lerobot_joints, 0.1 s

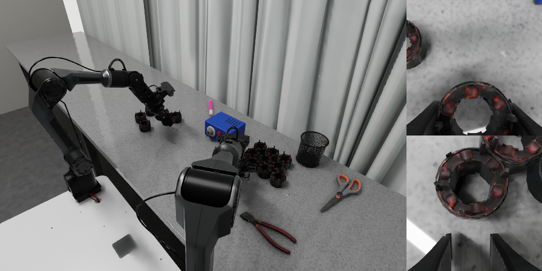R joints 32 100 -69 8 36 -15, 358 -69 22, 35 30 -89, 63 -78 -1, 28. L joints 1 81 -58 -15 44 23, 349 273 76, 46 -14 -88, -28 -96 1, 46. Camera -119 -447 626, 54 59 -60, 74 -68 1
{"right_j1.pos": 31.7, "right_j2.pos": 100.2, "right_j3.pos": -68.5, "right_j4.pos": 7.9, "right_j5.pos": 35.6, "right_j6.pos": -15.1, "right_grip.pos": 28, "left_j1.pos": 1.0, "left_j2.pos": 80.7, "left_j3.pos": -58.5, "left_j4.pos": -14.9, "left_j5.pos": 43.8, "left_j6.pos": 23.5, "left_grip.pos": 46}

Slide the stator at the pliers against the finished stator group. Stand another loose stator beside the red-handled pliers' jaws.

{"right_j1.pos": 31.6, "right_j2.pos": 97.6, "right_j3.pos": -67.9, "right_j4.pos": 7.2, "right_j5.pos": 34.7, "right_j6.pos": -15.4, "right_grip.pos": 28, "left_j1.pos": 0.8, "left_j2.pos": 80.4, "left_j3.pos": -59.0, "left_j4.pos": -14.4, "left_j5.pos": 43.9, "left_j6.pos": 23.3, "left_grip.pos": 30}
